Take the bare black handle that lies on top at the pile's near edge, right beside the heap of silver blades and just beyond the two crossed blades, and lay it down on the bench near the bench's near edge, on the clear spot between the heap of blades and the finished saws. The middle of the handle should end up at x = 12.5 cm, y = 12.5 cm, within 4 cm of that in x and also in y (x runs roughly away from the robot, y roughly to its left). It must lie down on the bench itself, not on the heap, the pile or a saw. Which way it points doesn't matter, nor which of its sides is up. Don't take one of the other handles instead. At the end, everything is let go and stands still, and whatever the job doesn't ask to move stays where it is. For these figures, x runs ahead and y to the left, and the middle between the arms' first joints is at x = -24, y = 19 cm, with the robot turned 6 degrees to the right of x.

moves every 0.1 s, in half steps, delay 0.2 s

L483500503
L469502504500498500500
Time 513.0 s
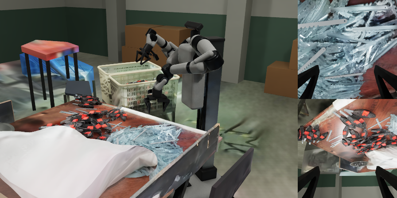C521 R481622757447582477537498407089e546619827 L511672657497600499594503534089e581587623

L427502510502492502500
L397504515504488501500
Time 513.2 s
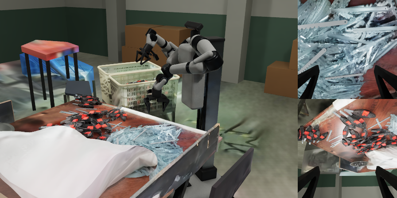C521 R481622757447582477537498407089e546619827 L506672657496600499593504535089e577589623

L373504526506486503488e390544523
L367506533506482501488e385544539
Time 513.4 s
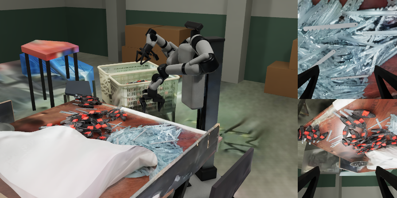C521 R481622757447582477537498407089e546619827 L497672657495600498592505539089e571593624

L357500531505480505483
L353496535505482507490
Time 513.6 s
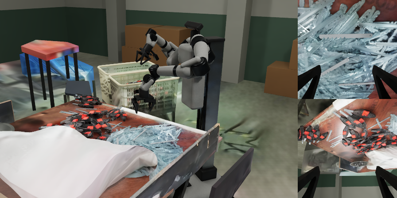C521 R481622757447582477537498407089e546619827 L481673659495600501588504548074e557599628

L361510534506484503484
L363516535504486503489
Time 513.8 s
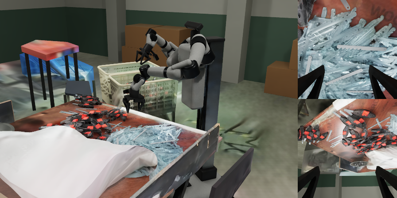C521 R481622757447582477537498407089e546619827 L470673661493600501585505553066e549602633

L384528532504494503492
L406540535
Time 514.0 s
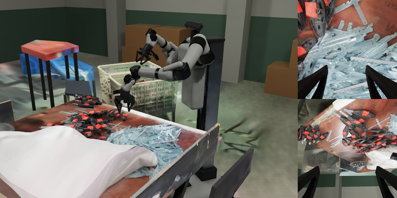C521 R481622757447582477537498407089e546619827 L453676662492600501580506560054e536606643

L442546523
L472552519
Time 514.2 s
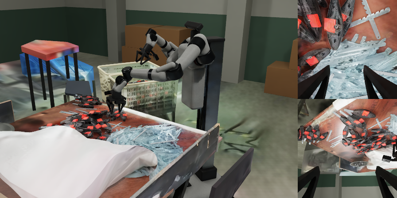C521 R481622757447582477537498407089e546619827 L444679664491600502580506560053e530608650

L488544512
L491534502
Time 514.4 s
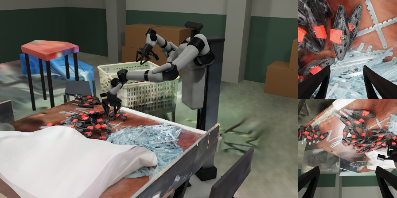C521 R481622757447582477537498407089e546619827 L442683666492600503580505559053e528610653

L493520503
L496512501
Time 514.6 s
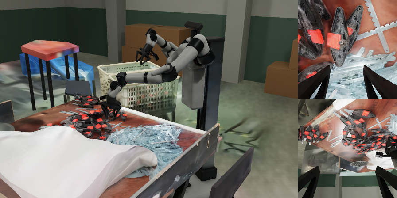C521 R481622757447582477537498407089e546619827 L442687666492600503580505559053e527612655

L498506502
L498504500
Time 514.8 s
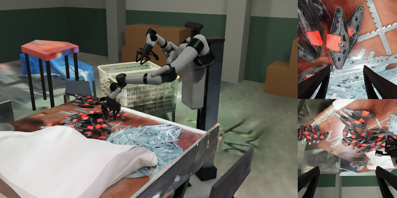C521 R481622757447582477537498407089e546619827 L442688667492600503580504559053e527612656

hold
hold
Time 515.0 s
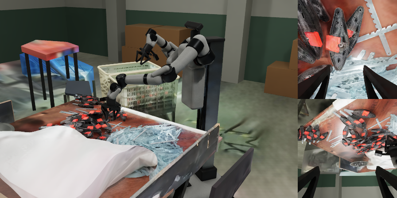C521 R481622757447582477537498407089e546619827 L442688667492600503580505559053e527613656

hold
hold
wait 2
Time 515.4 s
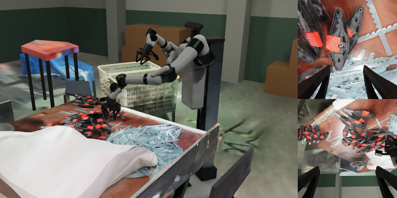C521 R481622757447582477537498407089e546619827 L441688666492600503581505559053e527613656

hold
L495506493
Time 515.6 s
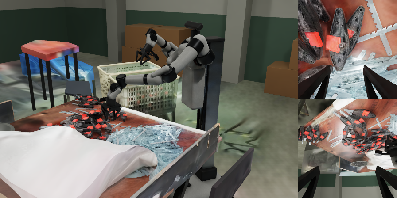C521 R481622757447582477537498407089e546619827 L441688666492600503581505559053e527613656

L491514484
L488530477500504500500
L488544479500508500500
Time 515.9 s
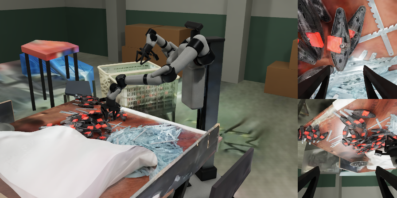C521 R481622757447582477537498407089e546619827 L440690664491600503581505558053e526613657

L494550491
L498546502
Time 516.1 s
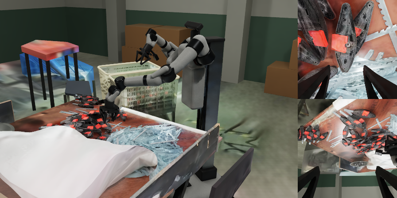C521 R481622757447582477537498407089e546619827 L439694662491600503582506556053e526614659

L496534509
L496526509
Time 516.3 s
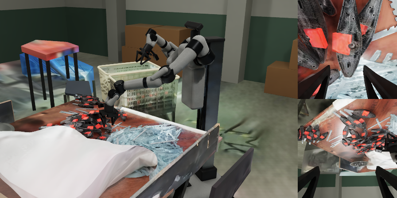C521 R481622757447582477537498407089e546619827 L438699661492600503583506556053e525616661

L497516506
L499510504
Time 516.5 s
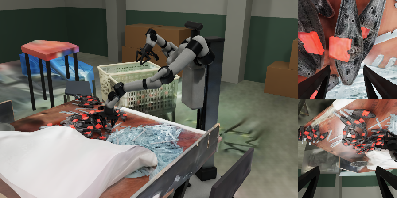C521 R481622757447582477537498407089e546619827 L438701662492600503583506556053e524617663

L500504502500500500495
L498502500500500500495
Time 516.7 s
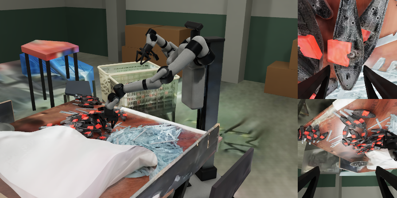C521 R481622757447582477537498407089e546619827 L438702662492600503583505556053e523617664

L498502500500500500460
L500500500500500500460
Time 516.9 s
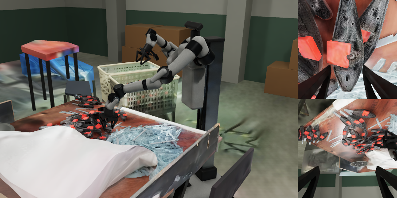C521 R481622757447582477537498407089e546619827 L438703662492600503583505556048e523617665

L500500502500500500463
L500500502500500500463
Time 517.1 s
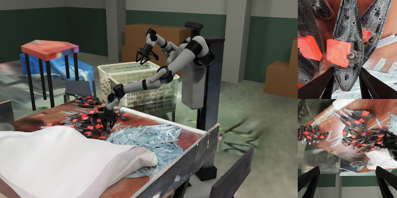C521 R481622757447582477537498407089e546619827 L438703662492600503583505556038e523617665

L500500502500500500463
hold
